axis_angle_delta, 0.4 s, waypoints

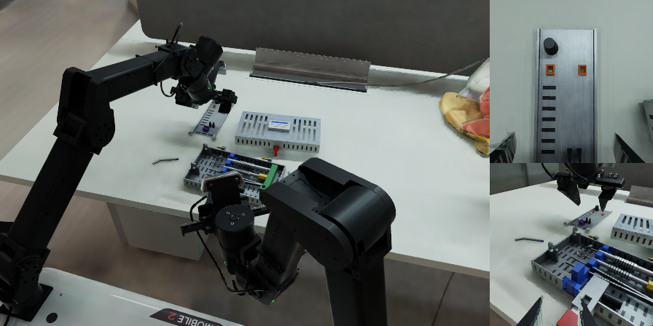R 279 29 78, 82 55 -17, 56 -83 0, 25. L 584 163 49, 50 -1 -87, 0 -100 1, 74. Camera -213 -181 690, 68 21 -70, 30 -95 0

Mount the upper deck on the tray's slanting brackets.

right position: 0.0 0.0 0.0; gripper: 2.6
left position: 2.0 0.0 -3.7; rotation: -0.19 0.63 0.75 0.3; gripper: 7.5
